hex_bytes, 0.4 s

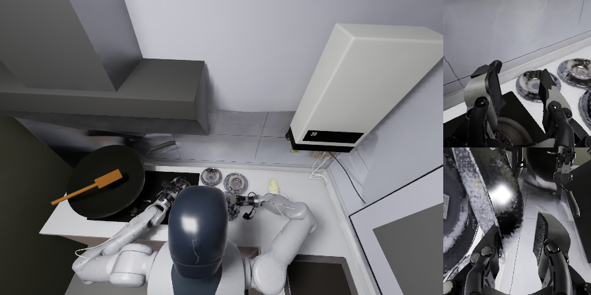R 83 1076 437, -99 14 4, -14 -99 1, 36. L -222 966 520, 55 -8 83, 84 5 -54, 41. Camera 1205, 2 77 64, 100 -2 0

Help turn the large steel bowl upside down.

7FA6AA7B7B0580680C690800800800800800800A7E
